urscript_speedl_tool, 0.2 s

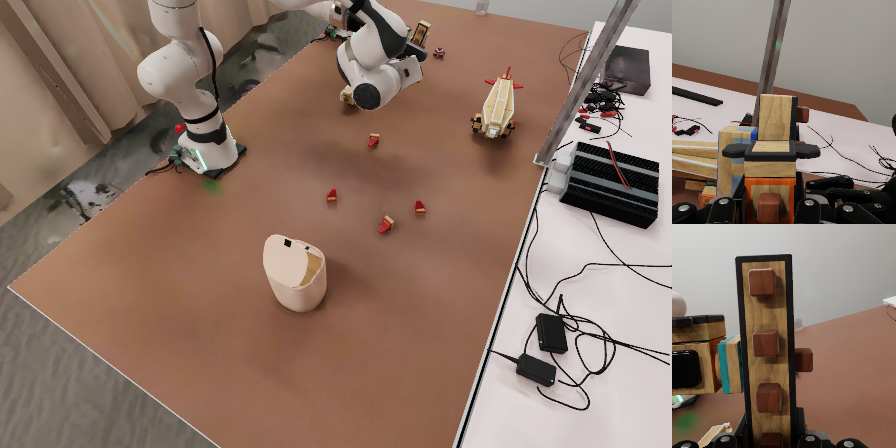R 205 577 1092, 44 20 88, 84 25 -48, 32. L 176 521 1121, 85 18 -50, -46 -23 -86, 32. Camera 848, -3 78 62, 100 3 0

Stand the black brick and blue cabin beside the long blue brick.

speedl(in_tool([-0.001, 0.000, -0.003, 0.00, 0.00, 0.00]), a=5) # right
rq_move(255) # right
speedl(in_tool([0.003, 0.000, 0.029, -0.02, -0.02, 0.00]), a=5) # left
rq_move(255) # left
